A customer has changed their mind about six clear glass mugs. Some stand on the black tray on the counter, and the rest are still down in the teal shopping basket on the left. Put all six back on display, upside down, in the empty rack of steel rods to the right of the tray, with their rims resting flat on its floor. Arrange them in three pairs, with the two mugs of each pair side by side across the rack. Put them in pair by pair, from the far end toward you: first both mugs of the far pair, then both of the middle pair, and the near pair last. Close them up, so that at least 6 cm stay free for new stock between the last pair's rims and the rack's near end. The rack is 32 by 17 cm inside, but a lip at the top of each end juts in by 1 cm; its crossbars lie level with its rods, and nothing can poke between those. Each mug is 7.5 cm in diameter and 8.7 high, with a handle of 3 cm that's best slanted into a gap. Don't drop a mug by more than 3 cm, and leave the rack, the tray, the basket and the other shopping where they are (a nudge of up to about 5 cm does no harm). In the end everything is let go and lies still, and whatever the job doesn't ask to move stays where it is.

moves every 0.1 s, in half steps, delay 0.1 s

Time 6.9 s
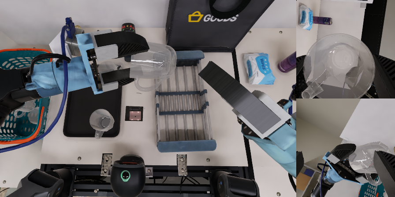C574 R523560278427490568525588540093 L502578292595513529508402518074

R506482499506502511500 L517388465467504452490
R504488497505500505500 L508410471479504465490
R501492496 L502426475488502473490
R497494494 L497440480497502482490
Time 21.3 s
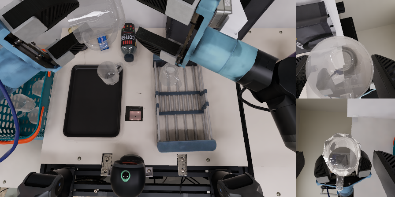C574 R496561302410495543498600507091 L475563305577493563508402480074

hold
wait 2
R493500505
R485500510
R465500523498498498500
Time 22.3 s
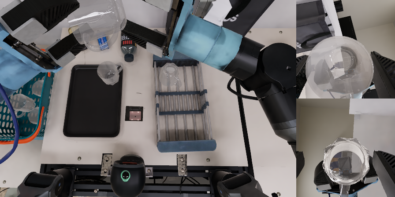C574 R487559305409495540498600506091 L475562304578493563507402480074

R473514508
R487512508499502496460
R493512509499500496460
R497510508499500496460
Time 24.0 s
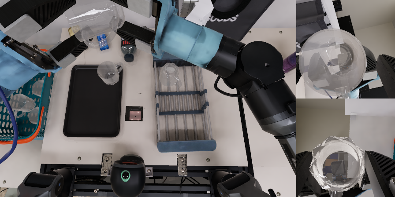C574 R484562307409498542500600506069 L475562304578492562507403479093

R521500505502500498490 L466514489499502506500
R530514512507502491490 L469536493496504517500
R537526519512504484490 L479554495494506525500
R545554528521506467490 L495590509492510542500
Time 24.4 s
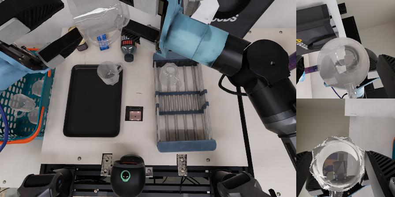C574 R487562308409499542502600507069 L469565304578497563513403479093

R549576533530510455490 L509616523490514554500
R556594536532510445490 L513636532492518566500
R558602536534508440490 L513644532492520572500
R564602533533506438490 L508638525496522569500
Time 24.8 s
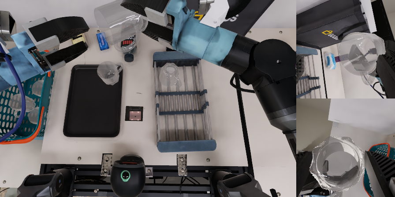C574 R496576314414516548530592524069 L469587308579529554545413482093

R565602531533504438490 L503630522498524567500
R573606528533500435490 L497622521501526564500
R580608525533498433490 L493616519503526562500
R586606520530496431490 L485616520503528564500
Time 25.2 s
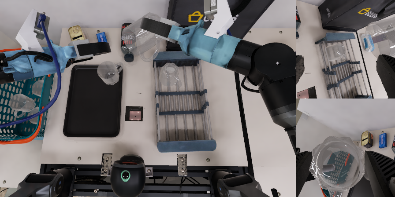C574 R505590318421533552555575537069 L469605311571555544568431475093

R587604515526494431490 L481614521504530566500
R592604509524490430490 L474608526506534568500
R598604506524486430490 L472604526508536568500
R599600500520482430490 L470592527509536563500
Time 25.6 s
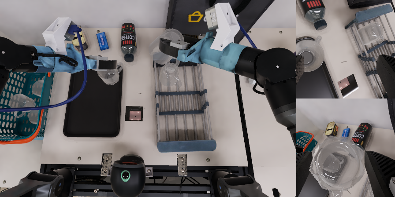C574 R521609320436554555577538551069 L465626315551580531583464457093

R596594494516482433490 L470582527509534559500
R588582491512482442490 L474564528510530551500
R579574488509482448490 L478552528510526543500
R559552491505488463490 L485532522509520531500
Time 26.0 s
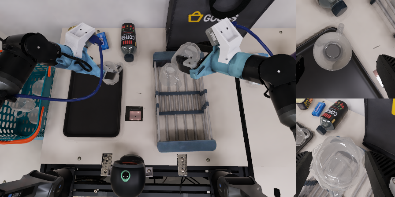C574 R533621319449567554578511561069 L460638318532591526581488442093

R540534494502492475490 L491518520507514519500
R524518496500496488490 L498506514507506509500
R514510498501500494490 L501500508505502503500
R512508500 L505498505
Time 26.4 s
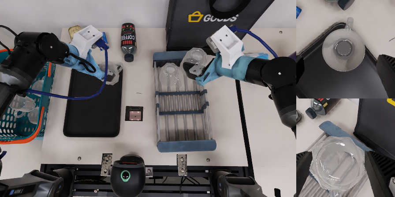C574 R538625318454572552575500566069 L458642320523594525577498436093

R510508501 L505498505
R510504502 L505498505
R510504502 L505498505
R511502504 L505498505
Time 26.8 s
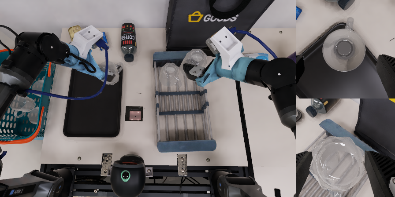C574 R539626317455572552575500566069 L458642320523594526576499435093

R508502503 L503498504
R507500503
hold
hold
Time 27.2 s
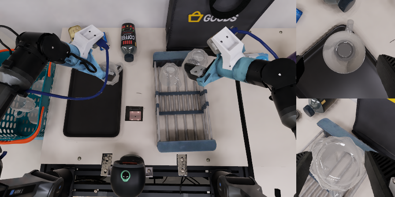C574 R540626317456573553576499565069 L458641320523594527576500435093

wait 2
R500506500 L502506502
R502512500 L507514503
R504530501498500502490 L511532506500502500500
R504544501 L515550508
R502566502 L513564506
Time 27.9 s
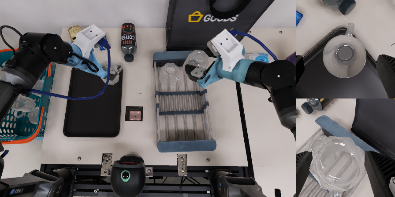C574 R541629317456573553576498565069 L459643322523593528576500436093

R500582502 L512570502498504500500
R498588502 L508564499
R497586505 L506558497
R497574507496500503490 L505542495
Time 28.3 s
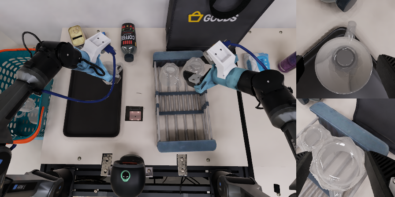C574 R541641317456573553576499565069 L461653323523593528576501435093

R499564506 L505530495
R499548508 L503518493498502498460
R499538510 L503510493498502498460
R499530508 L503508492498500498460
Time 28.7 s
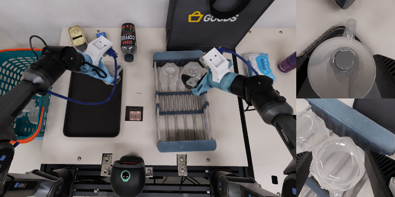C574 R542650319456573553576499565069 L461657323523593528576501435077

R499526506 L501508492498500500460
R498520502 L501504492498500500460
R500518498 L501500492498500498460
R499514496 L501486494
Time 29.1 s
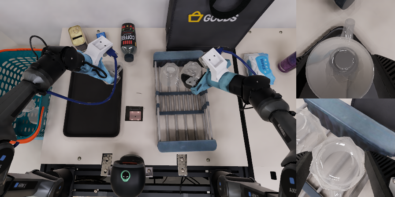C574 R542652320456572553576499565069 L461657323523593528575501434074

R499514496 L501474494
R499512496496500503514 L503446493
R499510496494500503507 L504416497502500498490
R499508496494500503505 L507386503509498495490
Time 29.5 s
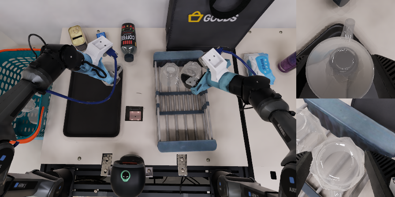C574 R542652320456572554576498565073 L461655322523594524575499434074

R499508496 L508366503513496490490
R499504494496500501500 L519368493512492482490
R499500492498500500500 L528376484508490475490
R501480490504500499500 L543394475503486465490
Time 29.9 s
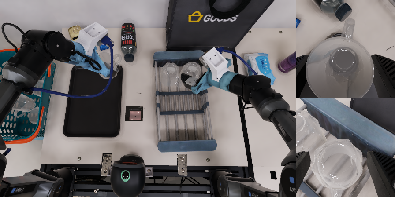C574 R542652321456572554576499565075 L463639322527592529577498436074

R504464487510500501500 L554406472500484458490
R506434483518502499500 L562410469497482450490
R505414479522502501500 L568410468494480444490
R499398480524506509500 L568406466491480441490
